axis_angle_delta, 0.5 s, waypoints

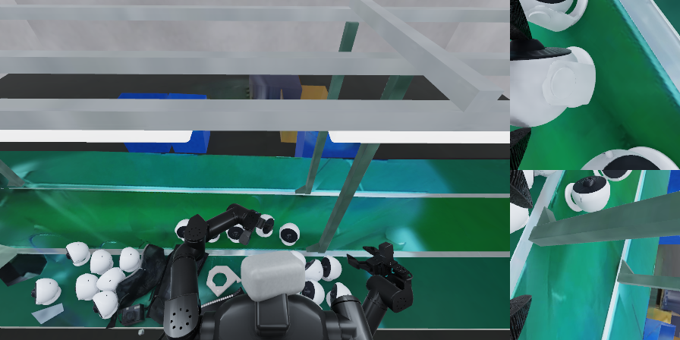R 379 -441 221, 75 32 -58, 38 -93 -2, 92. L 600 -15 101, 42 -28 -87, 53 85 -2, 90. Camera -123 45 1314, 69 -1 -73, -1 -100 1

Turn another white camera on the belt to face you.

left position: -1.1 0.7 -0.1; rotation: 0.02 0.00 -1.00 32.5; gripper: 6.8
